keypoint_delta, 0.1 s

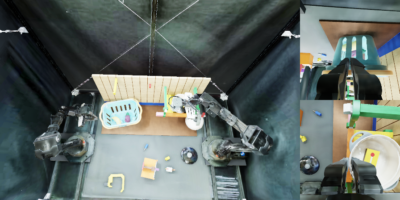R 214 957 395, -33 94 7, -1 -8 100, 2. L -341 1115 402, 76 65 2, -3 1 100, 0. Camera 1228, 2 90 44, 100 -2 0

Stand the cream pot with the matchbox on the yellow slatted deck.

R500501510498499503498500494 L500500500500500500500500500
